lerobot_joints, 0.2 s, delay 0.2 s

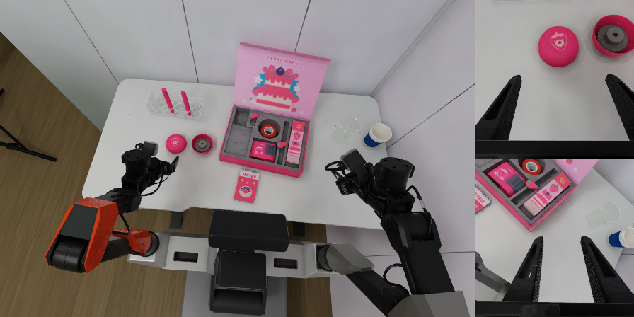R joints 9 68 -65 38 8 -29, 232 -272 261, 73 26 -63, 55 -78 30, 41. L joints -7 82 -17 -30 -2 0, 292 289 89, 83 -11 -55, -13 -99 1, 94. Camera -35 13 907, 39 1 -92, 7 -100 2
{"right_j1.pos": 8.7, "right_j2.pos": 67.6, "right_j3.pos": -64.7, "right_j4.pos": 38.5, "right_j5.pos": 7.6, "right_j6.pos": -28.9, "right_grip.pos": 40, "left_j1.pos": -6.6, "left_j2.pos": 82.4, "left_j3.pos": -17.4, "left_j4.pos": -29.6, "left_j5.pos": -2.2, "left_j6.pos": -0.1, "left_grip.pos": 93}

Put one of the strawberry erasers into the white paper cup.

{"right_j1.pos": 11.6, "right_j2.pos": 85.1, "right_j3.pos": -80.6, "right_j4.pos": 46.6, "right_j5.pos": 9.3, "right_j6.pos": -34.3, "right_grip.pos": 40, "left_j1.pos": -6.5, "left_j2.pos": 82.4, "left_j3.pos": -17.5, "left_j4.pos": -29.6, "left_j5.pos": -2.3, "left_j6.pos": 0.1, "left_grip.pos": 94}
